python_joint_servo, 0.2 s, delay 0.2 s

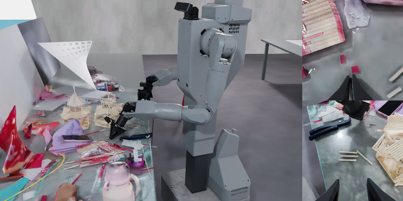R joints 43 -34 -9 125 -14 -14 37, 336 -232 127, 60 65 -47, 74 -67 1, 39. L joints 9 -1 -28 -85 43 43 -51, 608 3 15, 59 6 -80, 12 -99 1, 4. Camera 981 1692 881, -33 -88 -34, -94 35 0
right.servo_j([0.749, -0.588, -0.158, 2.179, -0.243, -0.237, 0.639])
right.gripper.move(0.039)
left.servo_j([0.152, -0.009, -0.480, -1.479, 0.749, 0.756, -0.896])
left.gripper.move(0.004)

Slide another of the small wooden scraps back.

right.servo_j([0.747, -0.592, -0.161, 2.176, -0.244, -0.236, 0.641])
right.gripper.move(0.040)
left.servo_j([0.155, -0.012, -0.476, -1.496, 0.745, 0.766, -0.915])
left.gripper.move(0.000)
